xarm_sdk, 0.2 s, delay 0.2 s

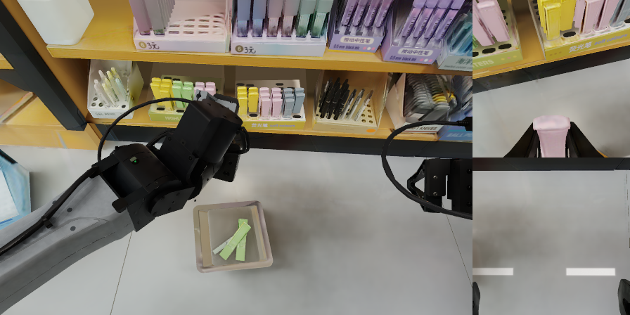R 275 -317 309, 49 2 -87, 2 -100 -1, 98. L 372 33 242, 75 -15 -65, -21 -98 -2, 20. Camera 74 -18 678, 53 4 -85, 7 -100 0
right.set_servo_cartesian([275.3, -316.9, 309.0, -179.7, -29.1, 1.2])
right.set_gripper_position(849)
left.set_servo_cartesian([371.8, 32.8, 241.5, -178.7, -49.5, -13.4])
left.set_gripper_position(177)

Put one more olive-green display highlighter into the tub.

right.set_servo_cartesian([275.2, -316.8, 309.0, -179.6, -29.1, 1.2])
right.set_gripper_position(850)
left.set_servo_cartesian([288.7, 7.6, 204.4, -179.7, -27.9, -18.8])
left.set_gripper_position(87)
